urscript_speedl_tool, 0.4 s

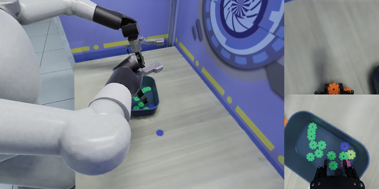R -16 610 576, 20 93 30, 60 12 -79, 41. L -6 648 865, 25 97 -1, -6 1 -100, 32. Camera 681, -2 71 70, 100 2 0

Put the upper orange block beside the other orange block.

speedl(in_tool([0.001, 0.000, -0.002, 0.01, 0.00, 0.00]), a=5) # right
rq_move(107) # right
speedl(in_tool([-0.009, 0.006, 0.033, -0.02, 0.01, 0.01]), a=5) # left
rq_move(83) # left
